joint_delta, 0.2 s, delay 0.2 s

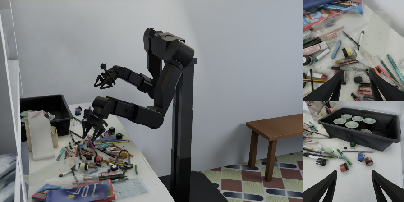R joints 4 15 0 -128 -26 12 58, 486 -169 160, 82 38 -42, 42 -91 0, 60. L joints 32 -12 9 82 -7 35 -76, 647 441 122, 50 46 -74, 74 -67 8, 47. Torso joints 20. Base. Camera 833 1853 806, -30 -89 -34, -95 32 0

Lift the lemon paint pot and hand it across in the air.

R500500500500500500500499 L576534502366402631492501 B500500500
